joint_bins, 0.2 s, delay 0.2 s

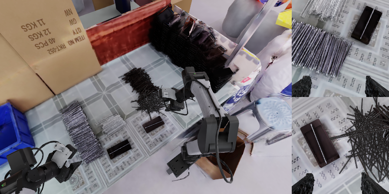R joints -32 82 67 -74 -33 -87, 254 -322 149, 29 45 -84, 82 -57 -2, 55. L joints -2 79 66 -62 35 63, 273 168 168, 19 -58 -80, -95 -33 1, 62. Camera 9 -16 861, 42 -30 -86, -57 -82 0

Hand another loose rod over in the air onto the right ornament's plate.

128 128 128 128 128 129 152 128 128 128 128 128 128 169
